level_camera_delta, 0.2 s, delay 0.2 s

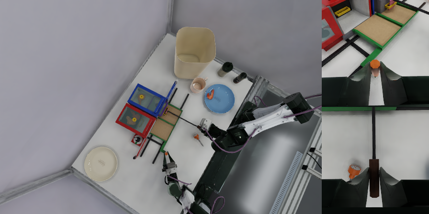R 243 913 36, -66 66 36, 47 -1 88, 18. L 31 924 -112, -23 14 96, 97 0 24, 16. Camera 986, 0 98 18, 100 0 0

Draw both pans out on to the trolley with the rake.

R538499483500503500482 L500504499498500499493
